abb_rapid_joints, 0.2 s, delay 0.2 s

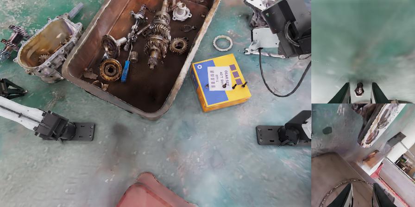R joints 37 68 59 -53 50 -69, 284 -347 218, 70 -43 -57, 70 24 67, 22. L joints 68 115 73 -67 21 -48, 159 637 16, 22 -42 -88, 87 50 -1, 23. Camera -114 6 705, 31 8 -95, 3 -100 -8
T_ROB_R: MoveAbsJ [37.3,68.3,59.0,-53.1,50.2,-69.0], vmax, fine, tool0;
T_ROB_R: g_MoveTo 21.8;
T_ROB_L: MoveAbsJ [68.5,115.1,73.1,-66.9,21.2,-48.0], vmax, fine, tool0;
T_ROB_L: g_MoveTo 23.0;

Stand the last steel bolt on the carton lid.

T_ROB_R: g_MoveTo 21.7;
T_ROB_L: MoveAbsJ [68.3,115.5,73.0,-66.4,20.2,-46.9], vmax, fine, tool0;
T_ROB_L: g_MoveTo 19.1;
